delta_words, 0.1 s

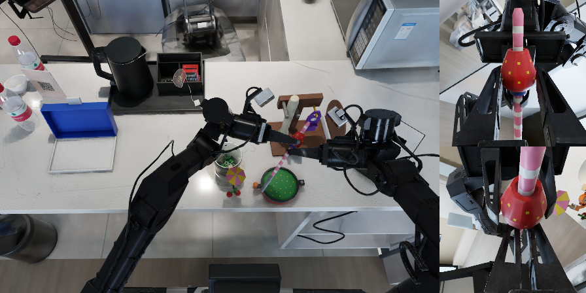R 165 622 327, -95 24 19, 30 85 43, 7. L 166 610 350, 94 -9 -34, -25 -84 -48, 29. Camera 918, 0 88 48, 100 0 0

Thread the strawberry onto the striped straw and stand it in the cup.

R right 4 up 3 away 5 tipaway 0 close 7 L right 0 close 3
